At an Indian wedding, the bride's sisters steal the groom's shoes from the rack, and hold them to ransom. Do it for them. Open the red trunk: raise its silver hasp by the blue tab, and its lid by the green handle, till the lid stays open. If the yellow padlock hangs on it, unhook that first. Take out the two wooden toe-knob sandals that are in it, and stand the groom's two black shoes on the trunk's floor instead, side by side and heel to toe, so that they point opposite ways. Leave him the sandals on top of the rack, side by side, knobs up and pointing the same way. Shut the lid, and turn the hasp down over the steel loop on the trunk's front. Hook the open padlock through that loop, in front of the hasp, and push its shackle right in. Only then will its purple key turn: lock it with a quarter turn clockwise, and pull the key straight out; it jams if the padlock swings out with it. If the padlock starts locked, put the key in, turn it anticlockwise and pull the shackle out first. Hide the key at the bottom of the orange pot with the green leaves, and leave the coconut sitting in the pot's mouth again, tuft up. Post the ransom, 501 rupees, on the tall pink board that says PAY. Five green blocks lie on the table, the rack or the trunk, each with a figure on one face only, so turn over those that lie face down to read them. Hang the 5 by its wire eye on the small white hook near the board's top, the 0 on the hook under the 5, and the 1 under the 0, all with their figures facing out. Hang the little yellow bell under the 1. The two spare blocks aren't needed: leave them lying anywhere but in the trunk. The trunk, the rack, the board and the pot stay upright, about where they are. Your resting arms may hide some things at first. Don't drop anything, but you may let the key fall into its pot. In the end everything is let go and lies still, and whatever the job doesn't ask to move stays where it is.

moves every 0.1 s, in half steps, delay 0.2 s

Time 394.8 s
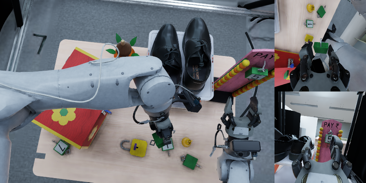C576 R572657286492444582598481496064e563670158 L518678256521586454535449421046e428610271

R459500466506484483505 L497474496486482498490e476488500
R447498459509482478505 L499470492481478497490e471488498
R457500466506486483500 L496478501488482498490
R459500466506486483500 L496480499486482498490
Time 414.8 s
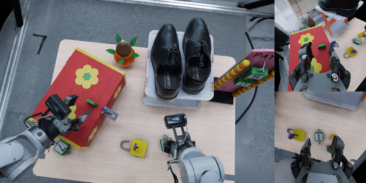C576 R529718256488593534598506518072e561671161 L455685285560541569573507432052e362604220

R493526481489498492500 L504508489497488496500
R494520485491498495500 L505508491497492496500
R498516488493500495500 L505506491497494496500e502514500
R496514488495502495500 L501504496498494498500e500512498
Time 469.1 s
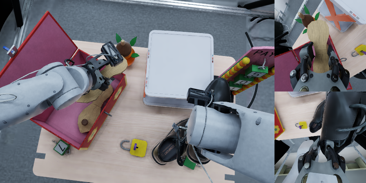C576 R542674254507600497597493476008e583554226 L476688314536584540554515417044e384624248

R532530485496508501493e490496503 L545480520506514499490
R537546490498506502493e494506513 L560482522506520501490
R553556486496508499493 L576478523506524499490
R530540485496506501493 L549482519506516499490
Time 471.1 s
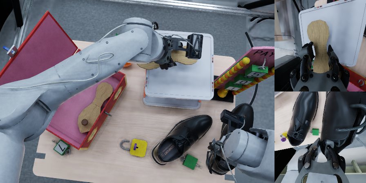C576 R565703245500600498592500462008e594567230 L534681326552584519489528405044e435622268

L532502513504508501490
L522512509504506499490
L513518506
L511514506502502500490
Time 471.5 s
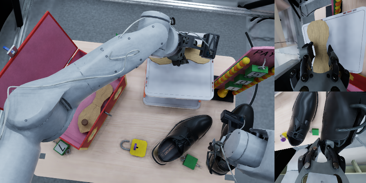C576 R565703245500600498592500462008e594567230 L542682327553583517481531407044e446619267

L508508503
L504506501
L502506502e506490501
L503508504e508488501
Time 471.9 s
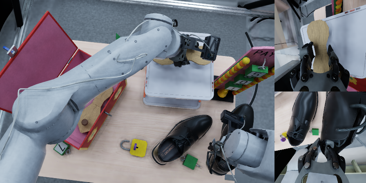C576 R565703245500600498592500462008e594567230 L543685328553583517480531407044e449619266

L499506506
L501506504
L503502504
L503500504500500500517
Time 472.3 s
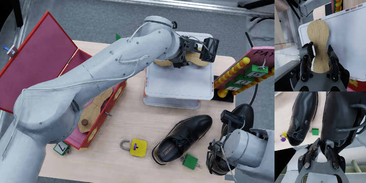C576 R565703245500600498592500462008e594567230 L543688328553583517480531407044e450619266

L503496504500500500517
L502494502502502500514
L500494502
L500494502
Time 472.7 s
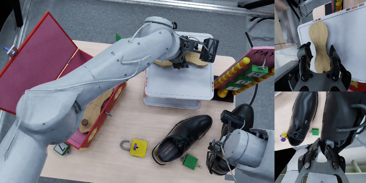C576 R565703245500600498592500462008e594567230 L543689328553583516479531407060e451619266

L501494504
L501494504
L501494504
L500492502
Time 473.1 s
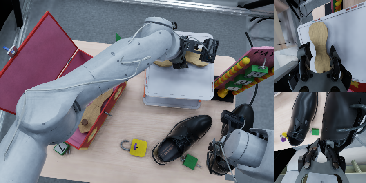C576 R565703245500600498592500462008e594567230 L543689328553583516479531407060e450619266

L500494502
L503492504
L503492504
L501494504
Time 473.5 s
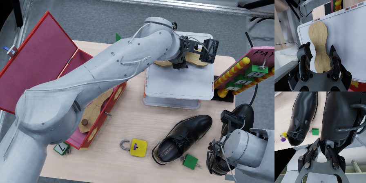C576 R565703245500600498592500462008e594567230 L543688328553583516479531407060e450619266

L502494502
L502494502
L502494502
L502494502
L502494502
L500494502
L500496502
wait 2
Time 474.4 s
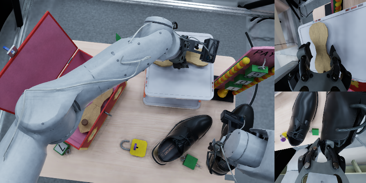C576 R565703245500600498592500462008e594567230 L543688328553583516479532408060e450618267

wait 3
L498460502
L496420501498498500500
L473430496496488499500
L446464488492480501500
L448492488492484501500
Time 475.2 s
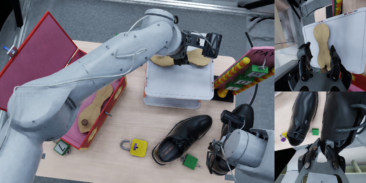C576 R565703245500600498592500462008e594567230 L542677328552583518483531406060e445616268

L451494485492484501500
L440498478490478501500
L439498483492480501500
L441502480490482501500
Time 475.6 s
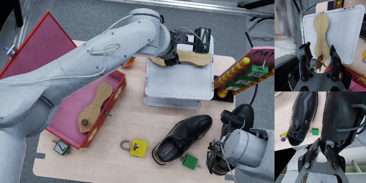C576 R565703245500600498592500462008e594567230 L529675326548586521498524403060e432617269

L436502479490478501500
L441504482492480501500
L444514480490480501500e456524486
L440524478486478502500e455530482
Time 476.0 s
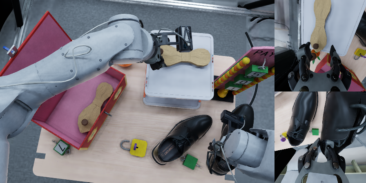C576 R565703245500600498592500462008e594567230 L516676323543587522513519403060e420620268

L446526480488480502500
L446526480490480501500
L444528476488478502500
L447526482488480502500
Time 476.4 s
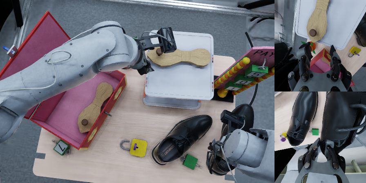C576 R565703245500600498592500462008e594567230 L506680319539589522528512405060e412623265

L448526479488480502500
L442530478488478502500
L448528479490482501500
L446526480488480502500
